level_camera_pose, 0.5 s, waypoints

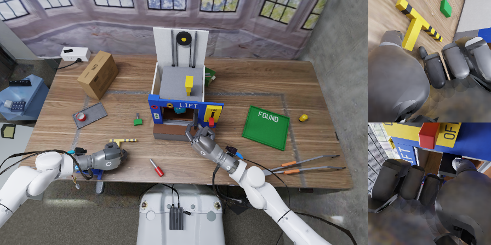R 61 724 349, -12 11 99, 79 61 3, 17, tips -49 -148 236, -48 -174 236, -21 -141 139, -5 -146 136, 10 -156 126. L -286 856 281, -2 64 76, 100 0 3, 37, tips -48 140 229, -48 188 228, -19 147 133, 2 149 132, 19 156 121. Camera 880, 2 90 44, 100 -2 0
R515681337488511599579561503017t500500500i500500500m500500500r500500500l500500500 L428714320498564576600500503037t500500500i500500500m500500500r500500500l500500500

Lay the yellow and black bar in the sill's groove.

R515681337488511599579562503000t500501500 L428716323498564577600500503037
